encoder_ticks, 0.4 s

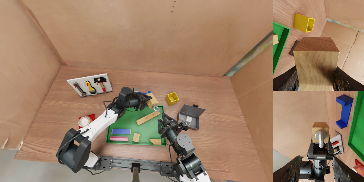R joints 28 33 27 -7 1 112, 254 -119 250, 86 45 -24, -37 23 -90, 47. L joints -27 93 61 7 37 -86, 368 -50 213, 36 -86 -36, 36 -23 91, 48. Camera 62 10 881, 48 3 -87, 8 -100 1
2367,2428,2353,1965,2058,3321,47,1738,3107,2737,2128,2470,1067,48

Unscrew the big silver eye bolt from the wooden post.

2370,2443,2349,1973,2062,3324,48,1742,3096,2720,2135,2491,1061,4
